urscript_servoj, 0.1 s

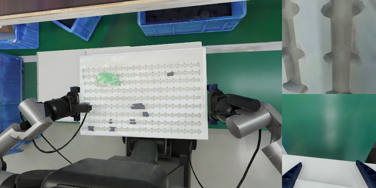R joints 3 -88 19 -120 -88 47 20, 262 -300 158, 14 31 -94, -99 -2 -15, 102. L joints -1 82 -21 -132 -115 -61 -45, 257 277 159, 15 -20 -97, -99 -2 -15, 102. Camera 300 -198 995, -1 22 -98, 0 -98 -22
servoj([0.0586, -1.5354, 0.3402, -2.0920, -1.5336, 0.8126, 0.3440]) # right
rq_move(0) # right
servoj([-0.0183, 1.4329, -0.3649, -2.2991, -2.0089, -1.0703, -0.7864]) # left
rq_move(0) # left

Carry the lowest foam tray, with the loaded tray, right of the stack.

servoj([0.0893, -1.5455, 0.3138, -2.0845, -1.6030, 0.7932, 0.2875]) # right
servoj([-0.0697, 1.3764, -0.3895, -2.3343, -2.0230, -1.1055, -0.8208]) # left
